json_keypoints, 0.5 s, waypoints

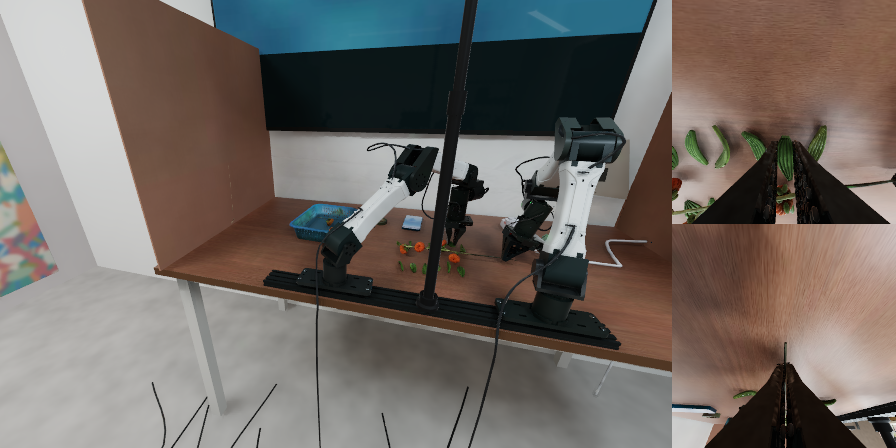R 302 -245 21, -4 31 -95, -99 -12 1, 1. L 360 -83 30, -1 -1 -100, 2 -100 1, 17. Camera -597 77 459, 89 25 -38, 27 -96 0
{"right": {"points": [306.6, -282.1, 135.2, 311.8, -243.7, 21.1, 291.4, -246.0, 21.2]}, "left": {"points": [361.3, -82.1, 150.1, 360.7, -101.9, 30.3, 359.9, -64.8, 29.9]}}

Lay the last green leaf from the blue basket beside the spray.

{"right": {"points": [306.6, -282.1, 135.2, 311.7, -243.7, 21.1, 291.5, -246.1, 21.2]}, "left": {"points": [365.0, -83.7, 137.9, 364.5, -109.0, 17.7, 362.3, -56.9, 18.1]}}
